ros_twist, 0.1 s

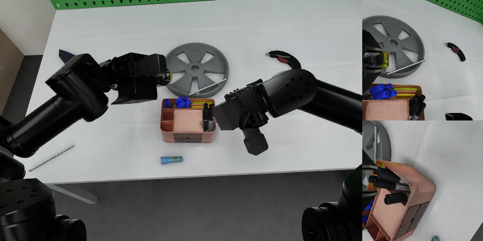R 363 -107 176, 41 25 -88, -47 88 3, 28. L 464 61 256, 42 -60 -68, -88 -7 -48, 20. Camera -1 -1 857, 46 2 -89, -3 -100 -4

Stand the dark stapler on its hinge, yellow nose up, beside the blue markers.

right_twist: {linear: {x: 0.000, y: 0.000, z: 0.000}, angular: {x: 0.00, y: 0.00, z: 0.00}}
right_gripper: {position: 0.030}
left_twist: {linear: {x: -0.066, y: 0.021, z: -0.049}, angular: {x: -0.49, y: 0.61, z: 1.08}}
left_gripper: {position: 0.000}
